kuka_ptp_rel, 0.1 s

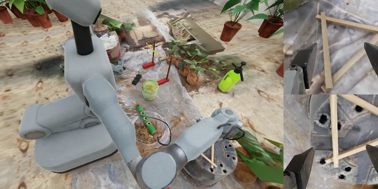R joints 12 17 -49 84 -15 13 -83, 469 -524 392, 7 -16 -98, 91 42 0, 65. L joints 86 -49 -20 -82 -72 -13 -58, 255 640 103, 26 77 -59, 91 -40 -13, 57. Camera 61 -565 1149, 21 56 -80, 94 -35 0

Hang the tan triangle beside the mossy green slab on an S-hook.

R: GRIP(64.4)
L: PTP_REL {A1 -0.70, A2 -0.50, A3 -0.08, A4 0.91, A5 -0.29, A6 0.43, A7 -1.10}
L: GRIP(60.2)
